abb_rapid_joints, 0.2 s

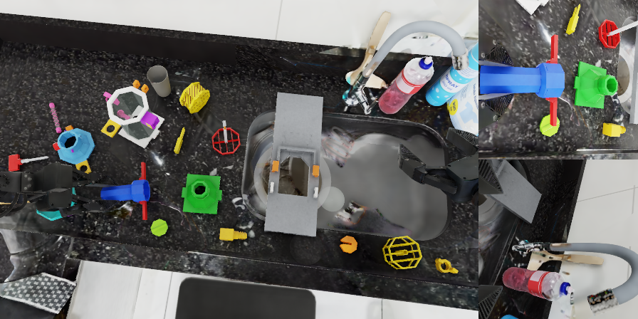R joints 8 -16 -16 -135 3 62 46, 463 -278 219, 74 36 -56, 42 -91 -3, 103. L joints 27 74 -5 -92 19 -12 -47, 305 367 62, 19 -57 -80, -97 -22 -7, 34. Camera 160 48 884, 31 4 -95, 12 -99 0
T_ROB_R: MoveAbsJ [8.5,-16.4,-16.5,-135.0,2.6,62.2,45.6], vmax, fine, tool0;
T_ROB_R: g_MoveTo 103.0;
T_ROB_L: MoveAbsJ [26.9,73.6,-5.4,-92.2,18.7,-11.7,-47.1], vmax, fine, tool0;
T_ROB_L: g_MoveTo 33.9;

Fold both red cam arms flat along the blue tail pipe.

T_ROB_R: MoveAbsJ [11.1,-17.8,-14.5,-134.2,0.3,58.6,44.9], vmax, fine, tool0;
T_ROB_L: MoveAbsJ [28.2,74.5,-4.3,-92.3,16.8,-15.3,-46.0], vmax, fine, tool0;
T_ROB_L: g_MoveTo 19.3;
